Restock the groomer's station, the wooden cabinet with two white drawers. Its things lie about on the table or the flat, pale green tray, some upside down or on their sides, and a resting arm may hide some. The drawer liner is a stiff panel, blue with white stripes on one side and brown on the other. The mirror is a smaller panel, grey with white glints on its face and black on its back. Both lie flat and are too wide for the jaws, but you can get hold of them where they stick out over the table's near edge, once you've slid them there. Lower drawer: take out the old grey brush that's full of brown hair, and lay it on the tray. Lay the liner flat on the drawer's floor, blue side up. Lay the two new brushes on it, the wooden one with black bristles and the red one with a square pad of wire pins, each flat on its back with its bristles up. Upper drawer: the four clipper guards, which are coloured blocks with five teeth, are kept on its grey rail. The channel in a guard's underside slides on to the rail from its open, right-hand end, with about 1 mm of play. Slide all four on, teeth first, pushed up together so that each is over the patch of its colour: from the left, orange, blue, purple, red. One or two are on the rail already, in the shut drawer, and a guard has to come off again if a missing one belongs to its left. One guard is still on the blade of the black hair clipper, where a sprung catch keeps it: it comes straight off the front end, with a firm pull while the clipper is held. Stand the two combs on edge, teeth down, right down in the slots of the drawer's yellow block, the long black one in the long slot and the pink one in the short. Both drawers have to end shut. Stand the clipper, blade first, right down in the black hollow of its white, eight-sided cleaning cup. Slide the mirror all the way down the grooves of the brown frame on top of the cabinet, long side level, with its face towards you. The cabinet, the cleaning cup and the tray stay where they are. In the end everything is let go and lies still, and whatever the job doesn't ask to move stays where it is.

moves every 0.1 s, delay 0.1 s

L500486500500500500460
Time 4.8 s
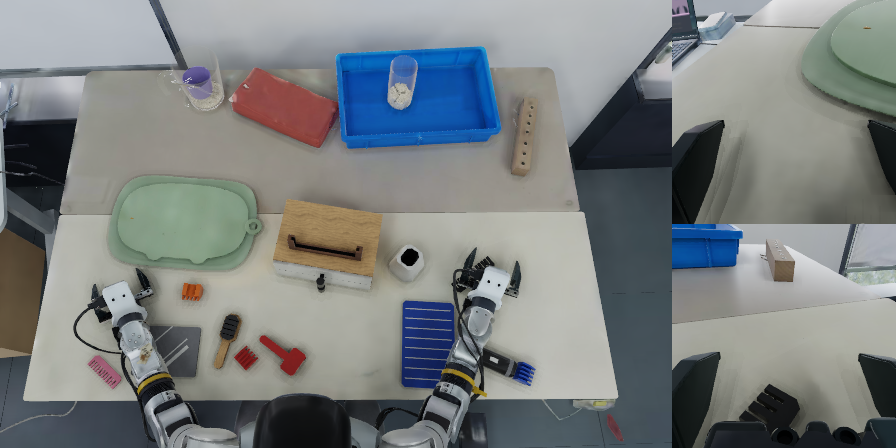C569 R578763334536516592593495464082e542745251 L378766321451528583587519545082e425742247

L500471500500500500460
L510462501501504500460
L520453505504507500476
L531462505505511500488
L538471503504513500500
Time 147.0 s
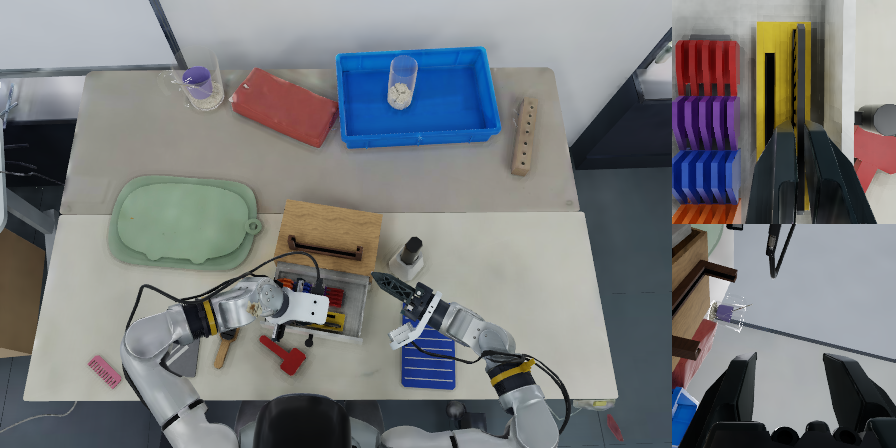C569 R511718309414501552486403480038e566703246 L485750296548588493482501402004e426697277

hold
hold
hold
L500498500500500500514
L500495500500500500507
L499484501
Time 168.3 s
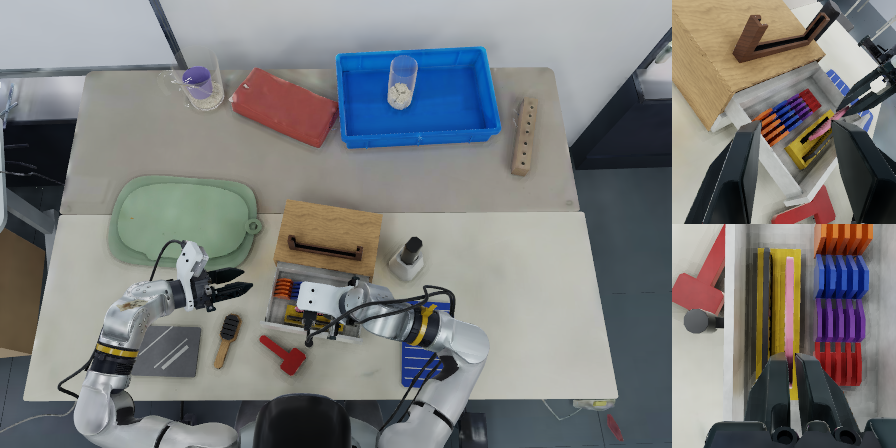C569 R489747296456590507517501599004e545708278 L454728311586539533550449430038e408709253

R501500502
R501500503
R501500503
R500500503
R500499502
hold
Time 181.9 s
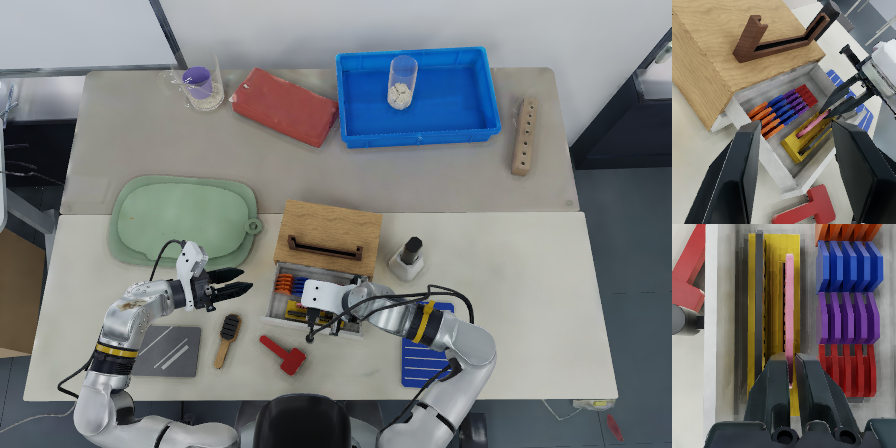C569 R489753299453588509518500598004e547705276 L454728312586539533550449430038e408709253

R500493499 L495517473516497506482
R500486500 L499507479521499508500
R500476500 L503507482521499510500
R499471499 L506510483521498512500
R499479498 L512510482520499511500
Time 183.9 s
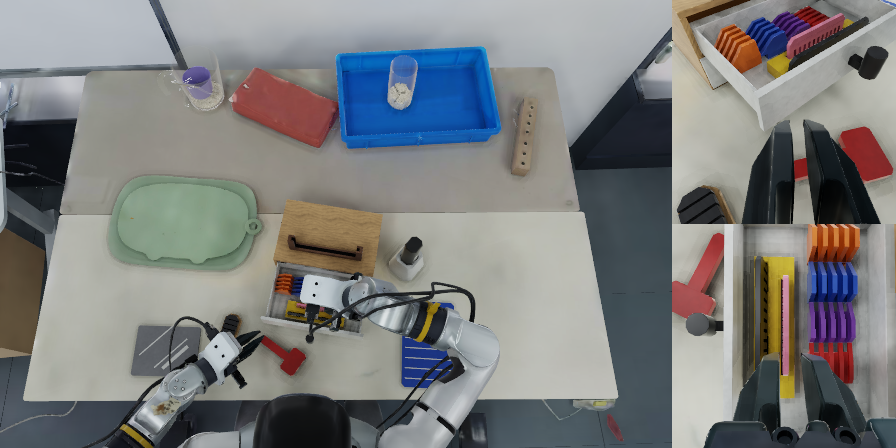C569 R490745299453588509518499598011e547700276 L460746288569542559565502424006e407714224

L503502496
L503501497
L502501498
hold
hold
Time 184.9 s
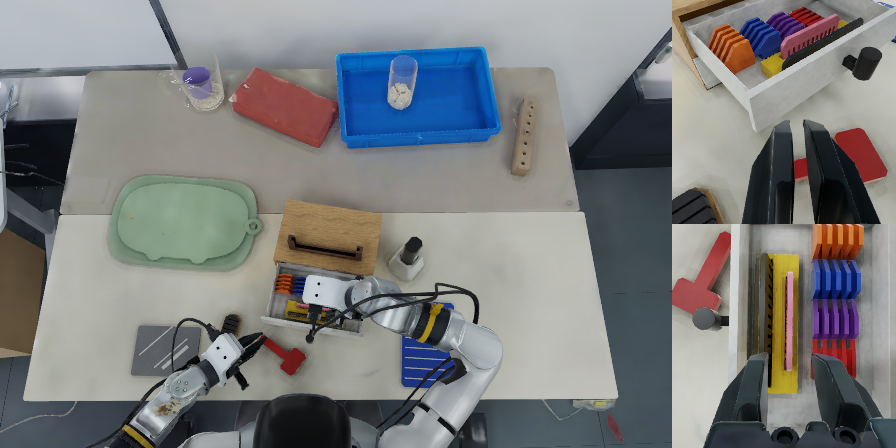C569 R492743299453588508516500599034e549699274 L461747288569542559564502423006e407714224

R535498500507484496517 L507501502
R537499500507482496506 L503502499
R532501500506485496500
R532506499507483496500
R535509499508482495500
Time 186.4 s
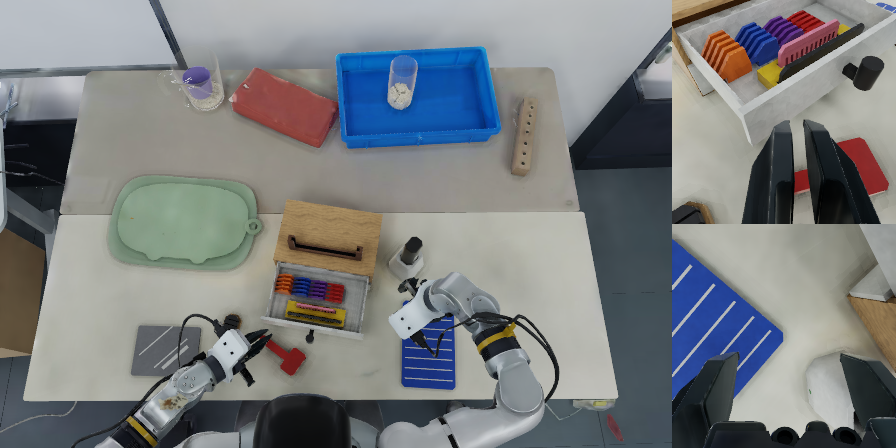C569 R533756303472595510438474574059e562701259 L463747289569543559564501423006e406715227

R519516504505481488500
R517514504505481488500
R515512504504481489500
R514510504503481489500 Le498495503
R514509503503481488500 Le498494504
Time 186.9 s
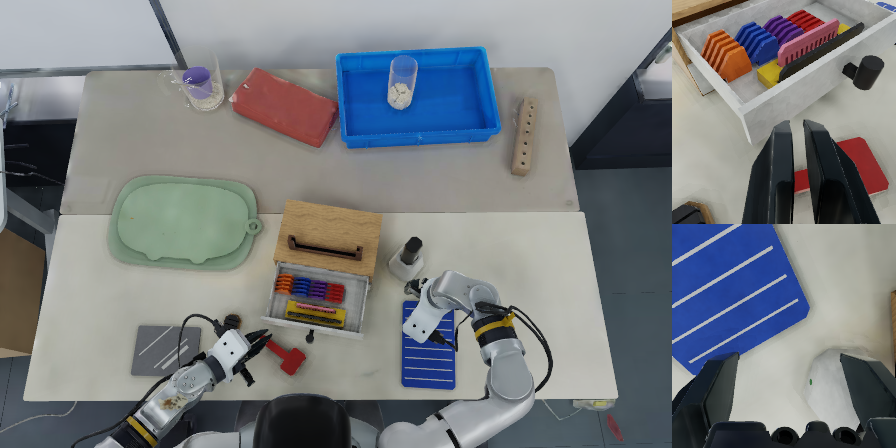C569 R539761307484598512415480549059e560703263 L463747289569543559564501423006e406714227

R513508502502482489500e496506507
R510506500501487492500e497506504
R507504502502486493500
R508503503503484491500
R506504501501488492500
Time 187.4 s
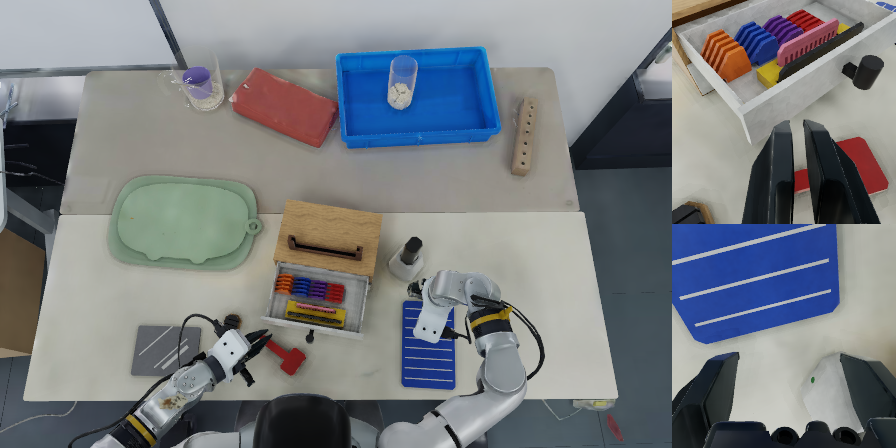C569 R543763309494599514404490527059e557705266 L463747289569543558564501423006e406713228

R507503502501487492500
R507504502501485492500
R507504501501488493500
R506503499500494496500
R503501498
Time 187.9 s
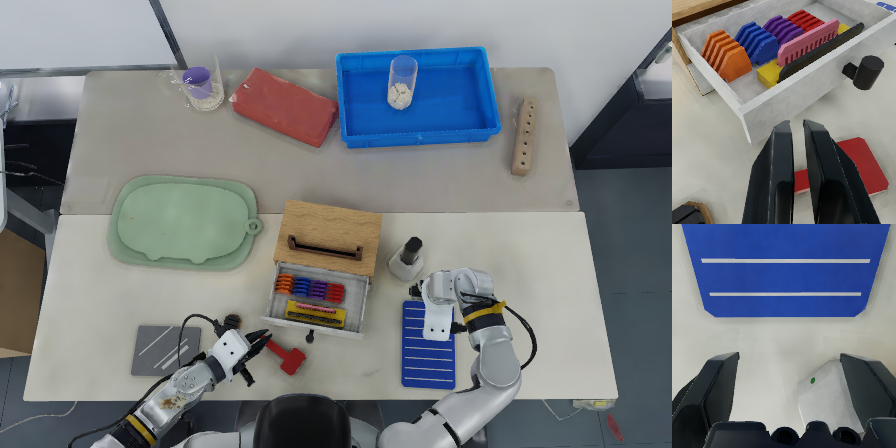C569 R545764311501599517400500508059e556705268 L463747289569543559564501423006e406713228

R502501498
R501501498
R502501498
R501501498
R501501498
R501501499 L502502510
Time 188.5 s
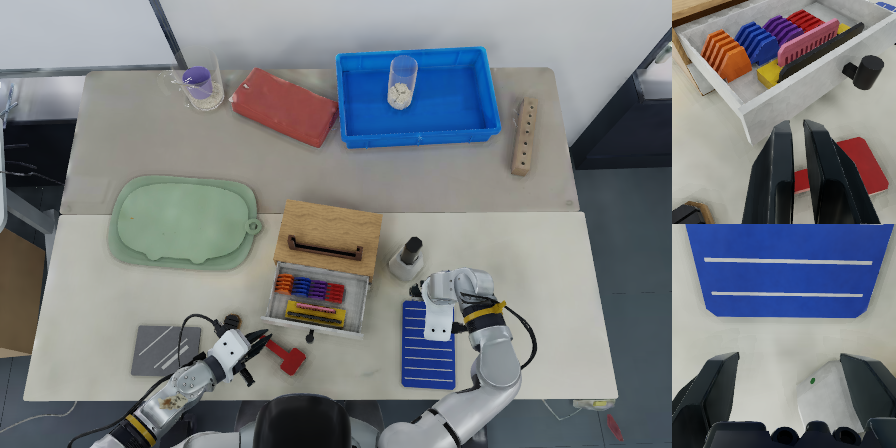C569 R545764311501599516400500506059e556705268 L463747289569543558564501423006e406713228

R502501499 L505505520
L506507528
L505510529496499501500
L504509531496499501500
L504509532496499501500
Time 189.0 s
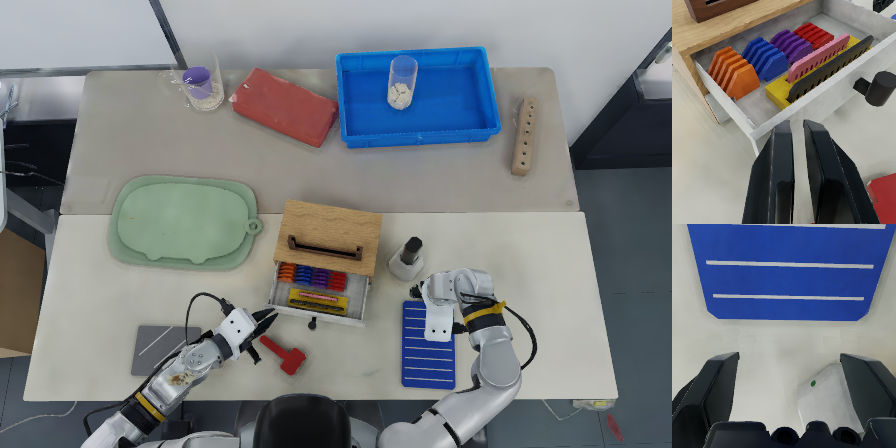C569 R545764311501599516400500506059e556705268 L466746301570541559564503423006e407720238

L504507532497499501500
L502507528497499501500
L501506523
L500505519
L501502517
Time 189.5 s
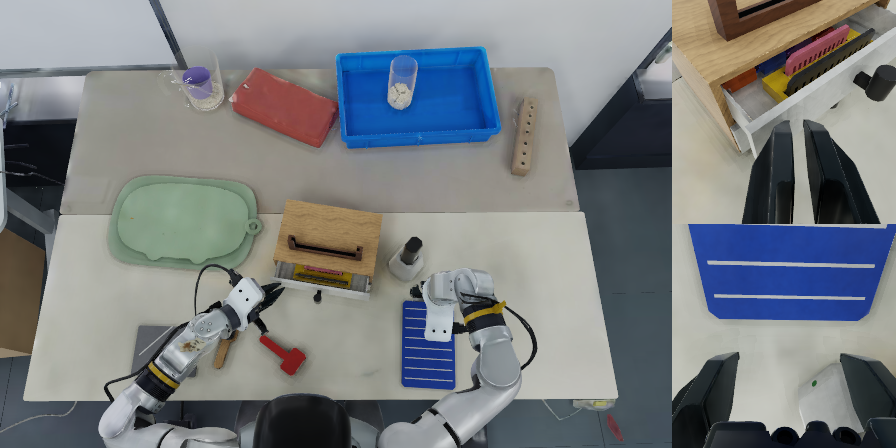C569 R546764311501599516400500506059e556705268 L468748313570542558564501423006e411725249

L501501515
L500500513
L500499511
L500499510
L501498511
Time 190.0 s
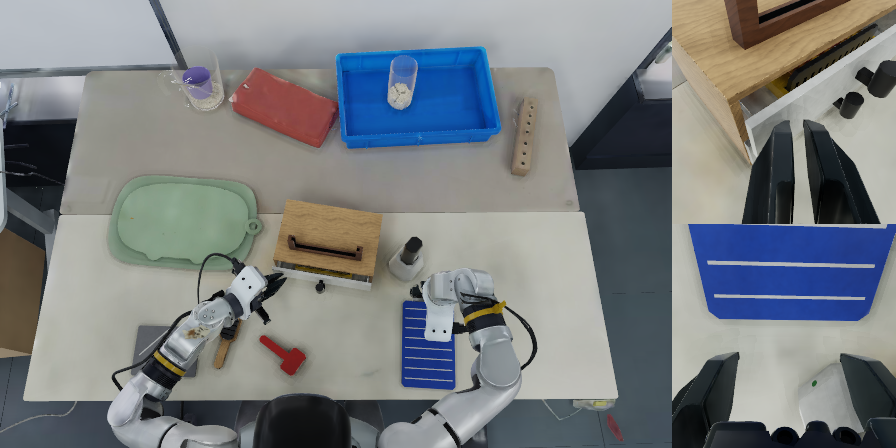C569 R546764311501599516400500506059e556705268 L469749318569543558564499423006e413726253

L501498511
L501497509
L500497506
L500497504
L500497504
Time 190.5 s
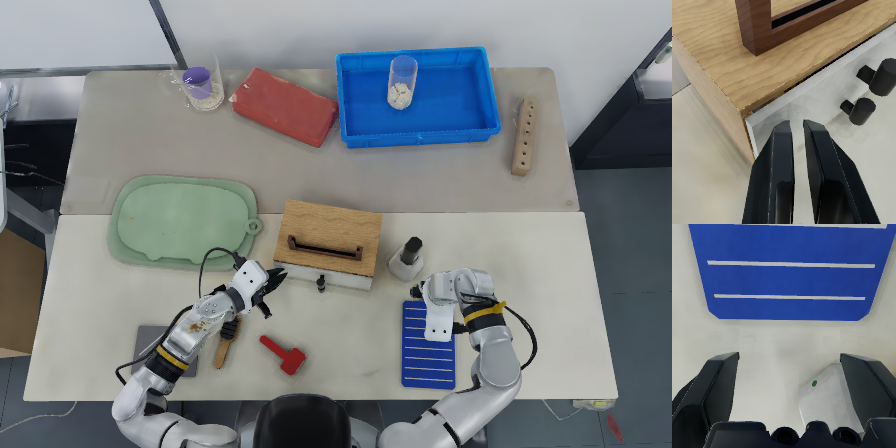C569 R546764311501599516400500506059e556705268 L469749320569544558564499423006e415727255

L501496504
L501496504
L500496503
L500496502
L500496502
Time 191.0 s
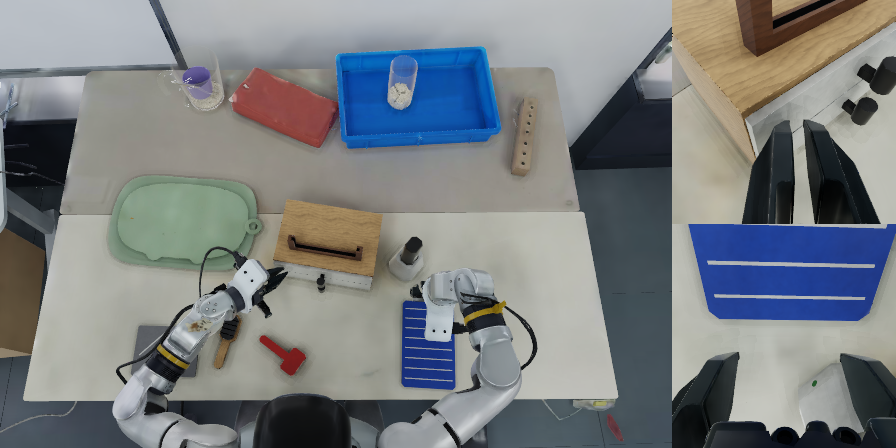C569 R546764311501599516400500506059e556705268 L469749320569544558564500423006e415727255

L500497502
L500497502
L500497502
L500497502
L500497501
hold
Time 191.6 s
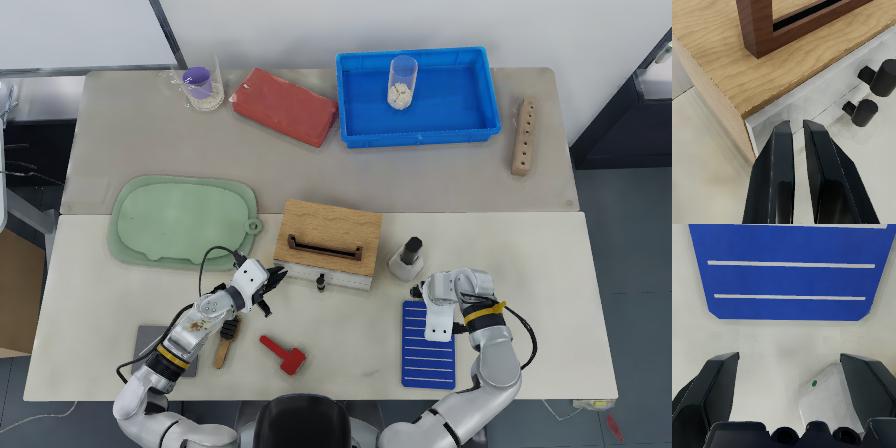C569 R546764311501599516400500506059e556705268 L469749321569544558564501423006e415727255

hold
hold
L495497489500500500518
L490493479500500500518
L498499475501497498511
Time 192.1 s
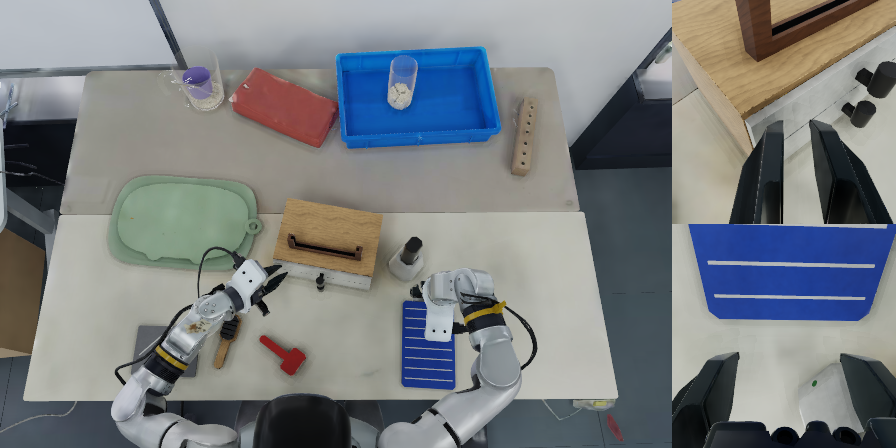C569 R546764311501599516400500506059e556705268 L468747320568543560565503424018e414727254

L512507474501495495500
L523513480503492494500
L524516485504492495500
L523520487503493497500
L517519488501495499500
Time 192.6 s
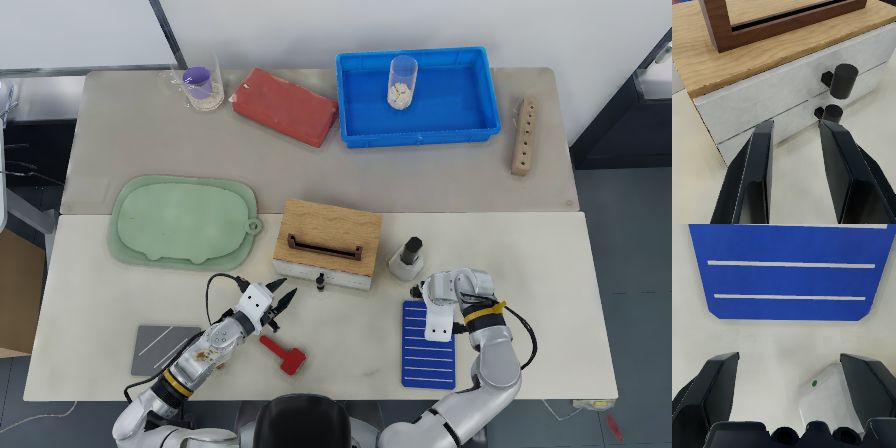C569 R546764311501599516400500506059e556705268 L473748313564533570573501432024e415732246

L515517489500496500500
L514516489499497500500
L513516489499497499500
L511515489
L510515490498499500500
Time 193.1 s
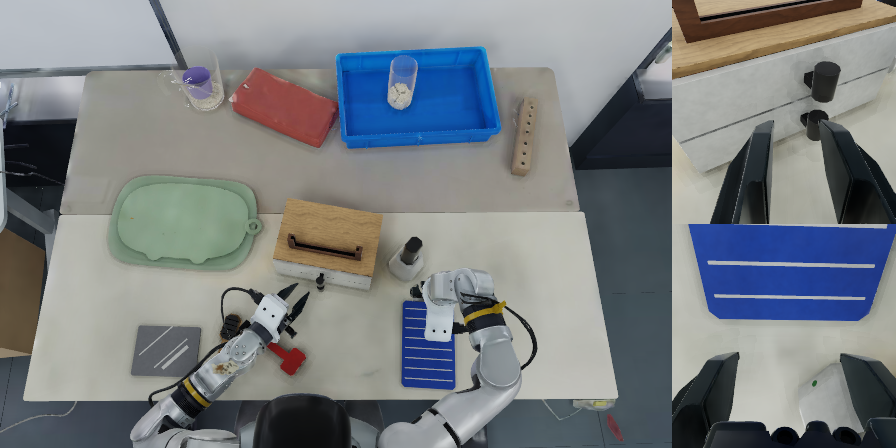C569 R546764311501599516400500506059e556705268 L478751311559527576579502439024e420738244

L510515490498499500500
L511516489498498500500
L511515489498499500500
L509513489
L506512490497501501500
